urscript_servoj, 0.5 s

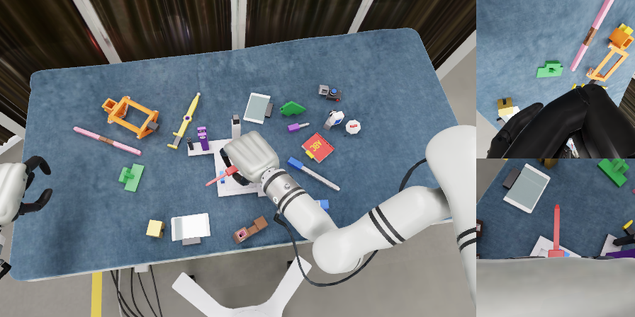R joints 64 -95 11 -114 -28 78 -56, 369 -8 102, -9 54 -84, 89 41 17, 14, tips -16 99 104, -34 113 132, -30 86 77, -42 86 60, -61 81 54. L joints -20 -58 1 -108 74 77 17, 369 358 180, 31 -46 -83, 91 -9 39, 28, tips 10 93 112, 33 118 141, 31 83 84, 45 84 67, 61 81 58. Camera 147 10 760, 35 -5 -93, -14 -99 0
servoj([1.1160, -1.6503, 0.1957, -1.9831, -0.4811, 1.3646, -0.9824]) # right
rq_move(220) # right
set_thumb([-0.016, 0.099, 0.104]) # right
set_index([-0.034, 0.113, 0.132]) # right
set_middle([-0.030, 0.086, 0.077]) # right
set_ring([-0.042, 0.086, 0.060]) # right
set_little([-0.061, 0.081, 0.054]) # right
servoj([-0.3447, -1.0060, 0.0121, -1.8862, 1.2952, 1.3420, 0.3015]) # left
rq_move(186) # left
set_thumb([0.010, 0.093, 0.112]) # left
set_index([0.033, 0.118, 0.141]) # left
set_middle([0.031, 0.083, 0.084]) # left
set_ring([0.045, 0.084, 0.067]) # left
set_little([0.061, 0.081, 0.058]) # left

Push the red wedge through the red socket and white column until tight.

servoj([1.0402, -1.5833, 0.1917, -1.9921, -0.4177, 1.3784, -0.9552]) # right
rq_move(255) # right
rq_move(170) # left
set_thumb([0.009, 0.094, 0.111]) # left
